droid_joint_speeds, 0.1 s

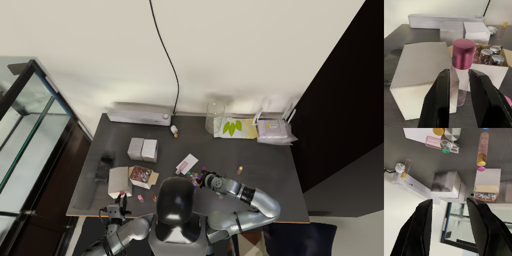R joints -89 -95 58 -51 -82 -42 10, 232 -61 201, 47 52 -72, -85 48 -21, 32. L joints 61 61 -6 -16 -46 -65 9, 136 288 133, 99 4 -12, 4 -100 0, 18. Camera -114 -42 1103, 56 3 -83, 7 -100 1

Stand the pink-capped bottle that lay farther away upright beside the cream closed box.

[0.00, 0.00, 0.00, 0.00, 0.00, 0.00, 0.00, 0.61, -0.34, -0.18, -0.19, 0.27, 0.01, 0.05, -0.11, 0.94]
